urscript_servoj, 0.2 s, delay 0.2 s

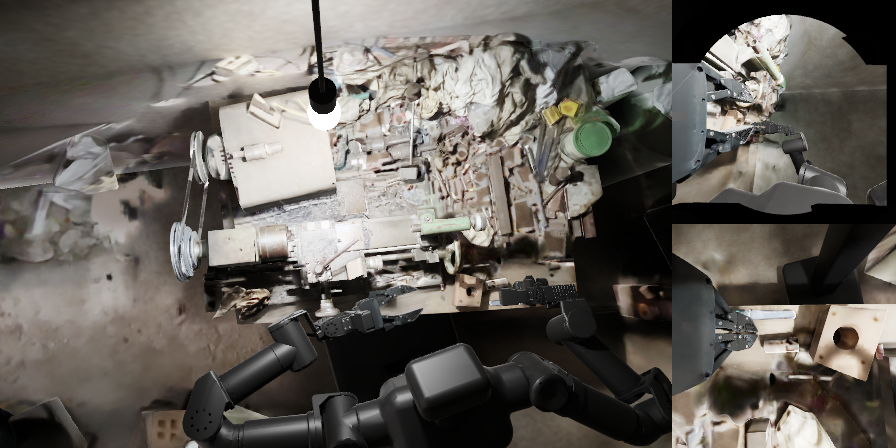R joints 75 -49 -39 -150 29 35 73, 151 -386 8, -1 2 -100, 99 -16 -1, 6. L joints 53 103 32 -152 67 -4 -14, 223 -24 278, 2 -97 -23, -100 -3 2, 48. Camera 370 152 1490, 8 -2 -100, -24 -97 0
servoj([1.3142, -0.8503, -0.6843, -2.6220, 0.5063, 0.6149, 1.2709]) # right
rq_move(241) # right
servoj([0.9225, 1.8058, 0.5657, -2.6506, 1.1771, -0.0660, -0.2466]) # left
rq_move(143) # left

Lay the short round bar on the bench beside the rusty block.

servoj([1.3128, -0.8518, -0.6832, -2.6160, 0.5065, 0.6125, 1.2654]) # right
rq_move(215) # right
servoj([0.8550, 1.8070, 0.6050, -2.6261, 1.2271, -0.0119, -0.3106]) # left
rq_move(105) # left
